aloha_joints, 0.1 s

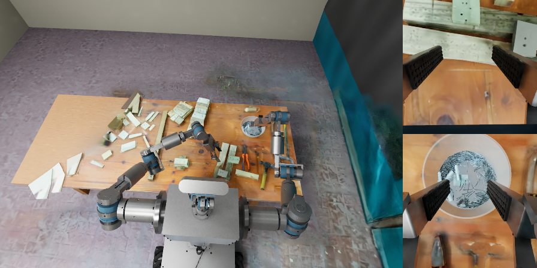R joints 156 -77 -101 -54 18 94 -1, 693 -354 101, 41 1 -91, 4 -100 0, 56. L joints -140 -104 155 -61 -56 74 32, 460 -102 57, -9 -45 -89, -99 9 5, 73. Camera -159 -1 1385, 51 2 -86, 6 -100 1
[-2.445, -1.816, 2.702, -1.066, -0.981, 1.298, 0.566, 0.78, 2.727, -1.335, -1.769, -0.936, 0.321, 1.648, -0.020, 0.60]

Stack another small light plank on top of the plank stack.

[-2.492, -1.922, 2.747, -0.973, -0.948, 1.297, 0.546, 0.79, 2.721, -1.332, -1.768, -0.931, 0.329, 1.645, -0.034, 0.61]
